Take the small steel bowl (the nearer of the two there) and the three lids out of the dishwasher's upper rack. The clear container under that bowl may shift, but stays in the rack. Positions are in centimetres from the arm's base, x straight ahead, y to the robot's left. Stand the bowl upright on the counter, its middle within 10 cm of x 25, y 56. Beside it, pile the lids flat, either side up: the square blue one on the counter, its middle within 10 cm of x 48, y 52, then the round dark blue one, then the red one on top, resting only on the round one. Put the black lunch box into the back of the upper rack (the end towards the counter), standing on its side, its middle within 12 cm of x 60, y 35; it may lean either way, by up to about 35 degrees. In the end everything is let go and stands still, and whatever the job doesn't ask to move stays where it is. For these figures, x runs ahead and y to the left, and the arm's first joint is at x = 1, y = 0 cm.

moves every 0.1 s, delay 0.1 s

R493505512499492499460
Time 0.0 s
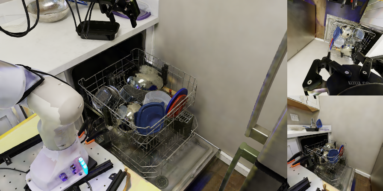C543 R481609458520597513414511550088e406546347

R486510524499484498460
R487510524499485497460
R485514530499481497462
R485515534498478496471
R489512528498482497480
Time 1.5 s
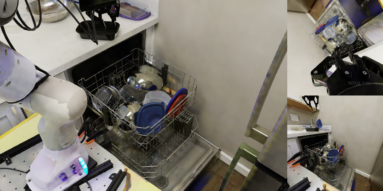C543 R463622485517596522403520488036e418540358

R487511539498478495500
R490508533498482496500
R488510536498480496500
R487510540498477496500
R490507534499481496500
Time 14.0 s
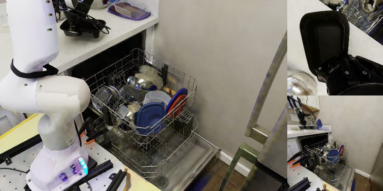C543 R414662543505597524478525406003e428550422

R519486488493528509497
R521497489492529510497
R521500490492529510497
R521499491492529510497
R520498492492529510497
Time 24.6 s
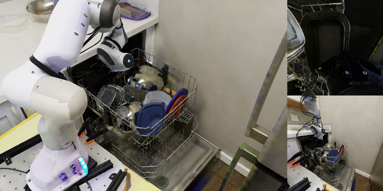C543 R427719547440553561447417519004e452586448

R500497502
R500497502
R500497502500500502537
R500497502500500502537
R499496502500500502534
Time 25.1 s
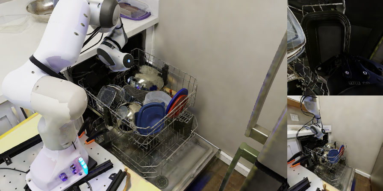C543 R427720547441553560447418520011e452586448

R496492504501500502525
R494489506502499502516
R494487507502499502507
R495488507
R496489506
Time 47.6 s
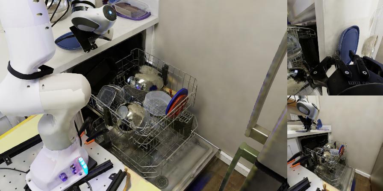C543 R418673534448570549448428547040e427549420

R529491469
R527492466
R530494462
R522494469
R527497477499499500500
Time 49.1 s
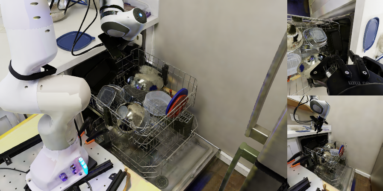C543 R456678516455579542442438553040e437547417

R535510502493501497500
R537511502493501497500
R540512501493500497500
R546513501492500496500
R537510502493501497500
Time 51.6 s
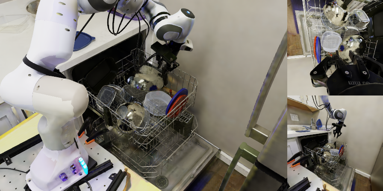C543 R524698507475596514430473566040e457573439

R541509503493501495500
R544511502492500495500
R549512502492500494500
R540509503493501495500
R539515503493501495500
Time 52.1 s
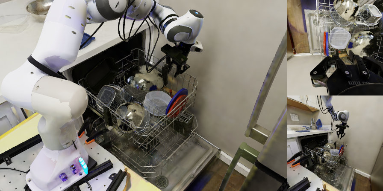C543 R538703505480598507429480567040e463582442

R538520503493501495500
R539523503493501494500
R533519504494501495500
R525520506495501496500
R517519507495500497500
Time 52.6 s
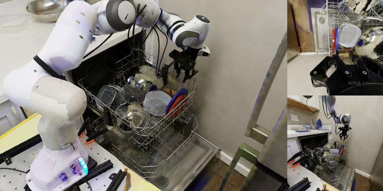C543 R549711503483599502428486568040e469593443

R513518508496500497500
R510515508497501497500
R509512508498501497500
R509508509498501497500
R510506509499501497500
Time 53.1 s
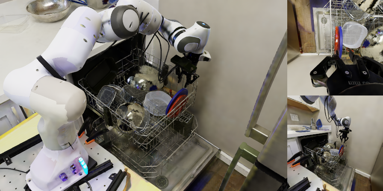C543 R551719503484599499427489568040e472601444

R510505509499501497500
R510506509499502497500
R510506509499502497500
R509503509499502497500
R508500509499501496500
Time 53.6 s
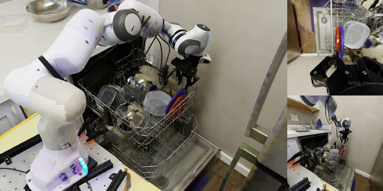C543 R552722503484599499428489568040e473604444

R508498509499501496500
R508496510499501496500
R508496510499501496500
R507496509499501497500
R506498508499501497500
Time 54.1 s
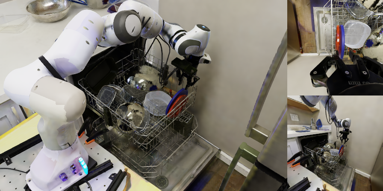C543 R552722503485599498428490568040e473605444

R504499505
R503501502
hold
hold
hold
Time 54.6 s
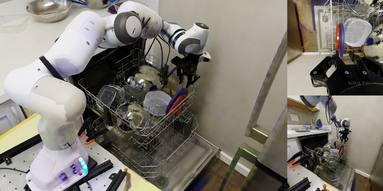C543 R553722505487599497428492569040e474606444

hold
hold
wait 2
R498508501500500500492
R497516501500500500492
R496522502501500500495
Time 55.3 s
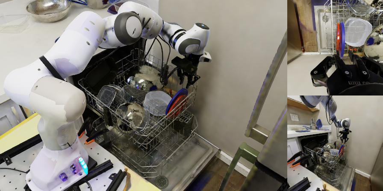C543 R554723505487599497428492569034e474607444

R496523502
R497520503
R499516503
R499512504
R500511504
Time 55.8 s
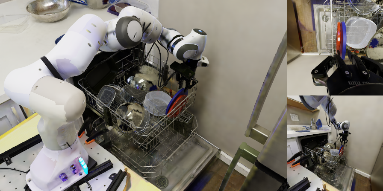C543 R552730505487599497428493569032e474610444

R499510504
R499511504
R499509504
R499506503
R500504503
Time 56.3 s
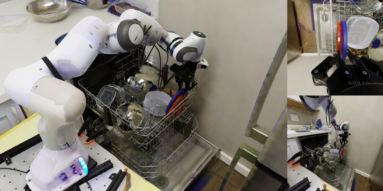C543 R552733505487599497427493568032e475613444

R500502503
R499501503
R499501503
R499501502
R499501502
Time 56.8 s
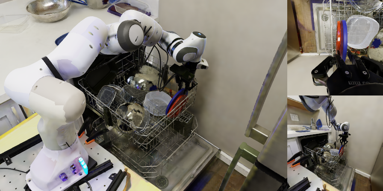C543 R552733505487599498428492569032e475613444

hold
hold
hold
hold
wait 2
R500500500500500500469
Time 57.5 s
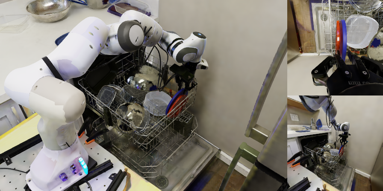C543 R552734506487599498428492569032e475613444

R500500500500500500469
R500500500500500500472
R500500500500500500482
R500500500499500500488
R500500500499500500489
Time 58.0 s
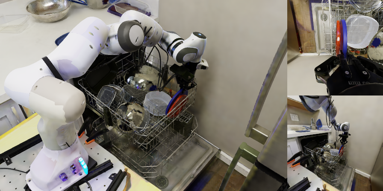C543 R552734506487599499428492569012e475613444

R500500500499500500489
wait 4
R500476497
R502453496
R503430494
R502413491
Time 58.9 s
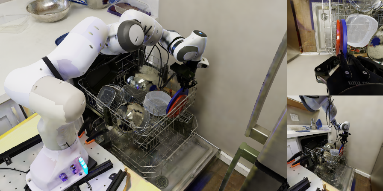C543 R554730507488599499428492569012e475612444

R497431488
R491433484499500503490
R487434483499500504490
R476430485502500506490
R466425489504500507490
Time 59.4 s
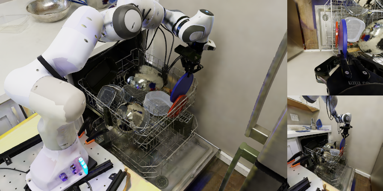C543 R557704508488599500428491569012e473597442

R449428494508500510490
R436434497510500513490
R443456495509499511490
R437461497511499513490
R432462499513499514490
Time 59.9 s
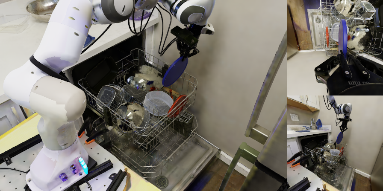C543 R546681511480598509431479569012e468579437

R425457502516498516490
R420451504517498517490
R436461498513498513490
R435461497513498512490
R432460499515498513490
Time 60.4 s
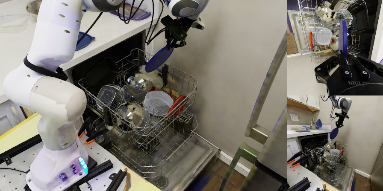C543 R528667516466591524437459566012e462566430

R423457502517498515490
R418453503517498515490
R435465497513498511490
R441472494511498509490
R444478493511498509490
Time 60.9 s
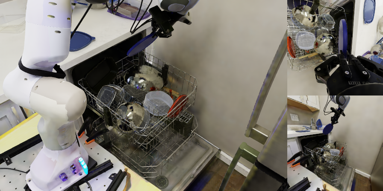C543 R508653522454580538445440558012e457556422

R441480495511498509490
R451485494509498507490
R449486495509499506490
R446487496510499506490
R442487497511499507490
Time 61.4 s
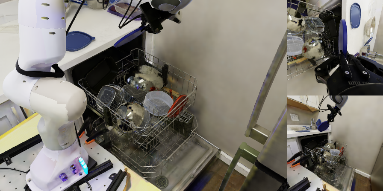C543 R494646524446571545451430552012e453551417

R451491494509499505490
R451494494509500504490
R448496495509500504490
R442497496510501505490
R451499493508500503490
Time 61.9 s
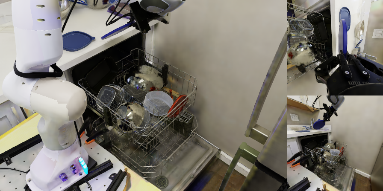C543 R480642528440561552458421545012e449548413

R451501492507500503490
R450503492507501503490
R445504493508501504490
R453505491507501502490
R452508490506500502490
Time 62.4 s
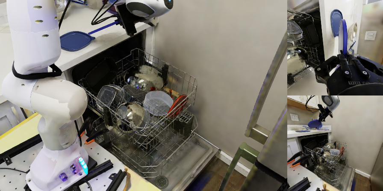C543 R464641531436552556464415538012e446546411

R451509490506501502490
R446511491507501502490
R455511489505501501490
R454513488505500501490
R454513489505501501490
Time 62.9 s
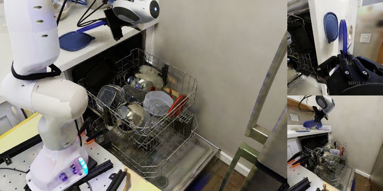C543 R449643534433544560470411533012e443545411

R451513489506501501490
R458513488504501500490
R461514487504501500490
R467513487503501499490
R470513486503501499490
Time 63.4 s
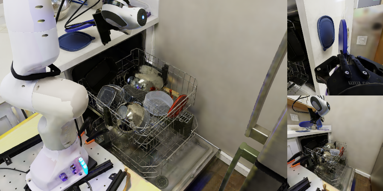C543 R436645537432537563474407527012e441545412

R473513486
R476513486502500498490
R480513486
R482514486501500498490
R483514486
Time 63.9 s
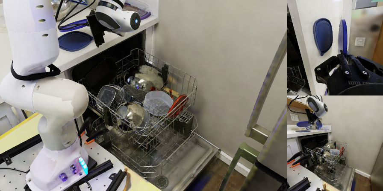C543 R429645537431534564477406525012e439545413

R483515486501501498490
R483515486
R485514485
R488514484500500497490
R490513484500500497490
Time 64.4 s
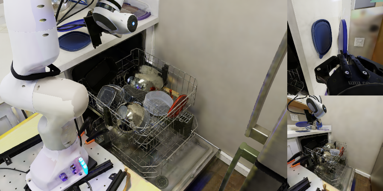C543 R426646538431532564478405524012e439546413

R492512484500500497490
R492512484500501497490
R492512484500501497490
R492510485500500497490
R494505488
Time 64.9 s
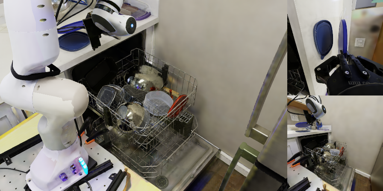C543 R424649537431533565477406523012e439546413

R497500492
R500496496
R501496498
R501498500
hold
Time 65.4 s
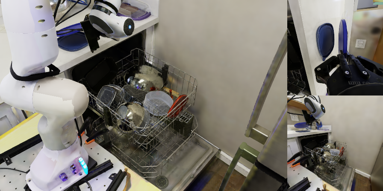C543 R423649534432534565475406523012e438545411

R500502501
R500502501
R500502501
R500502502
R500502502
R500502502
R500502502
R500502502
R501501502
R501500502
R501499502
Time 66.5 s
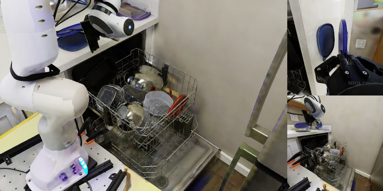C543 R423649533432534565475406523012e438545411

R501499502
R501499502
R498506505
R495512506
R493517507
R493518507
R494516507
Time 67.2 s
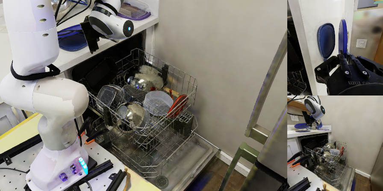C543 R422652535432534565476406524012e438546414

R495513506
R495511506
R495510505
R496509505
R496508504
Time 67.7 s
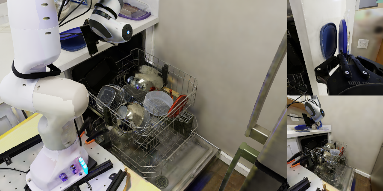C543 R421656536431534564477406524012e439548418

R497506503
R498504502
R499502501
hold
hold
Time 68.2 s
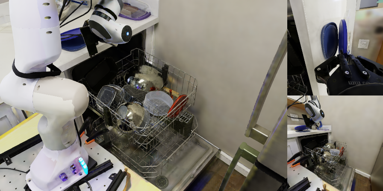C543 R420658537431533564476406524012e439549419

hold
hold
hold
hold
hold
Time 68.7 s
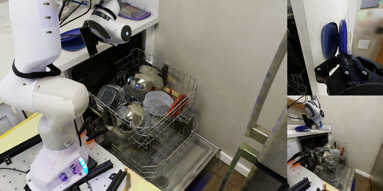C543 R420658537432534564475406523012e439549419

R500501500498500498529
R500503500496500496529
R500510500490500490528
R499516498485500486525
R498518496482499483516
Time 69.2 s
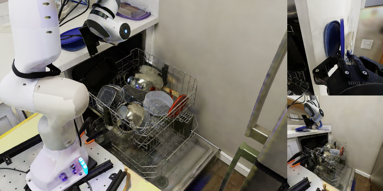C543 R421661538435541564469409528029e438549419

R498516496481500482507
R500511496482500484500
R501508496483501485500
R509504490488501490500
R516501484493501495500
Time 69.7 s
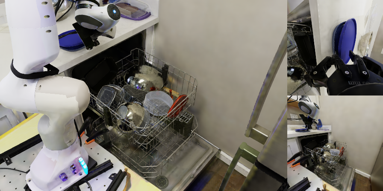C543 R420668538446567552450426545041e433548419

R526497474496501499500
R535496464497501500500
R529494465
R527494460
R526495457499497502500
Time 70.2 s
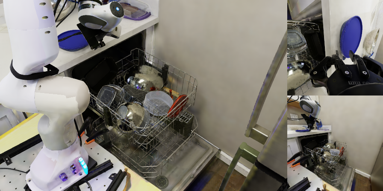C543 R429669533451571551449429549041e434547417

R529497453499497502500
R521497461499497502500
R525502467497497500500
R528506473495497498500
R534511475494497496500
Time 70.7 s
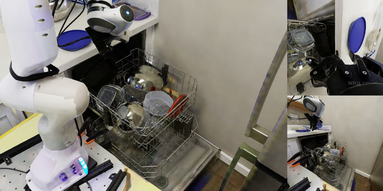C543 R440669524452572550448430550041e437545412

R528509479494498498500
R530512480494499498500
R533516480493499498500
R538519480492499498500
R531516484492500499500
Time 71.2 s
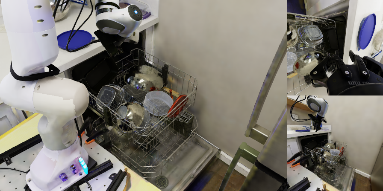C543 R453673519457577547443436552041e439545412

R533516487492500499500
R535516488492500498500
R540518487492500498500
R533515489493500499500
R535516488493500499500
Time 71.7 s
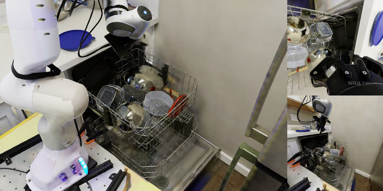C543 R467678515462582542439444556041e442547415

R536517488492500498500
R541518486492500497500
R533515488493501499500
R534516488493501499500
R537517487492501498500
